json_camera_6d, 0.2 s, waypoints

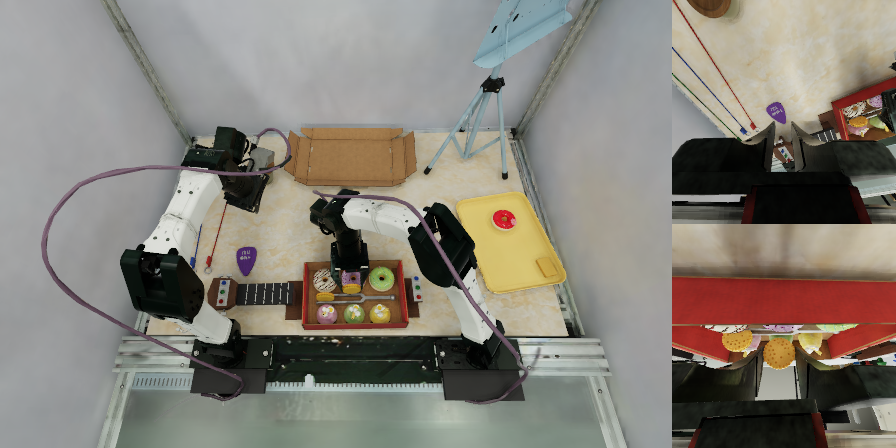R 40 158 940, 9 72 69, 100 -7 -6, 47. L -216 -41 924, 20 17 97, 90 35 -24, 24. Camera 960, -4 -50 -87
{"right": {"position": [0.040, 0.158, 0.940], "rotation": [-0.005, -0.693, 0.721, 0.996, -0.069, -0.060], "gripper": 0.047}, "left": {"position": [-0.216, -0.041, 0.924], "rotation": [0.379, -0.922, 0.082, 0.904, 0.350, -0.245], "gripper": 0.024}}

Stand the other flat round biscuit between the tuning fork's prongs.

{"right": {"position": [0.036, 0.163, 0.929], "rotation": [0.006, -0.686, 0.727, 0.999, -0.026, -0.033], "gripper": 0.036}, "left": {"position": [-0.216, -0.041, 0.924], "rotation": [0.379, -0.922, 0.082, 0.904, 0.350, -0.245], "gripper": 0.024}}
